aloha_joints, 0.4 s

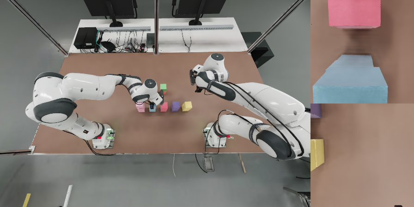R joints -9 -30 38 -149 22 124 -78, 346 -328 231, 0 0 -100, 100 1 0, 85. L joints -28 6 -38 -132 6 137 20, 217 57 151, -1 0 -100, -100 -1 1, 53. Camera -110 30 1031, 36 0 -93, -1 -100 0
[-0.488, 0.111, -0.661, -2.303, 0.099, 2.397, 0.343, 0.62, -0.157, -0.529, 0.655, -2.606, 0.379, 2.160, -1.354, 0.99]

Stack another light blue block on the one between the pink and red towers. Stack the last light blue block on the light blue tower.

[-0.488, 0.101, -0.659, -2.309, 0.095, 2.396, 0.347, 1.00, -0.157, -0.529, 0.655, -2.606, 0.379, 2.159, -1.354, 1.00]
